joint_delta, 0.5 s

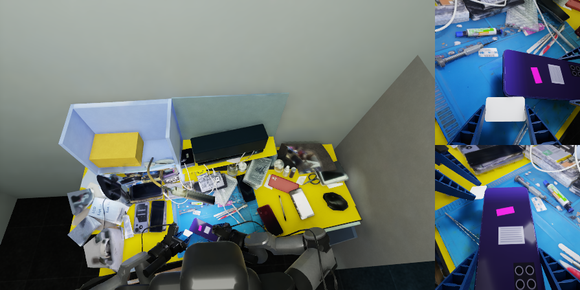R joints -45 -60 93 -117 21 22 -19, 271 -20 73, 35 68 -64, 89 -46 0, 73. L joints 1 60 -51 -122 -5 19 26, 271 112 75, 57 -54 -62, -44 -83 33, 46. Camera 63 -42 1348, 49 -2 -87, -6 -100 -1

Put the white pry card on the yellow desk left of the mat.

R429522530560461421487485 L583503547485454501495486
